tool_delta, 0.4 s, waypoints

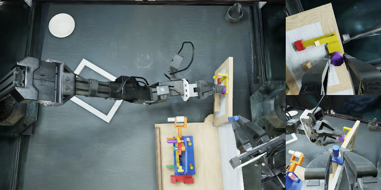R 253 649 63, -40 25 88, 91 0 41, 11. L 228 706 166, 99 -5 12, -3 -98 -22, 22. Camera 857, 0 98 20, 100 0 0

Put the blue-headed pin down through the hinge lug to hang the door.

R495501501500499499489 L500503500500500500489
